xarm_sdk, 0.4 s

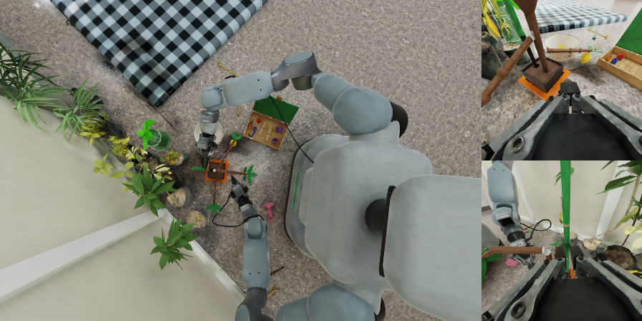R 454 -43 280, 1 94 -34, 100 -2 -2, 10. L 340 -26 117, 49 -71 -50, -82 -57 0, 0. Camera 286 -44 1251, 2 -6 -100, -99 -15 -1
right.set_servo_cartesian([454.3, -43.1, 280.5, -177.0, -70.1, 86.1])
right.set_gripper_position(80)
left.set_servo_cartesian([340.5, -25.7, 117.0, 179.6, -59.9, -54.8])
left.set_gripper_position(0)

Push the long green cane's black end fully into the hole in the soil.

right.set_servo_cartesian([453.5, -42.8, 267.6, -176.5, -70.0, 85.8])
right.set_gripper_position(0)
